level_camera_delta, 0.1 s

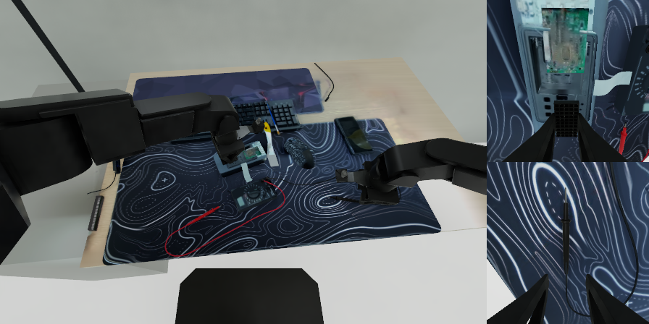R 324 549 220, 0 100 1, 15 -1 99, 40. L -41 538 333, 3 100 -8, 38 -8 -92, 23. Base. Camera 601, 0 86 51, 100 0 0

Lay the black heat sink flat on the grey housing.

R500500500500500500499 L500501501500500500488 B500500500
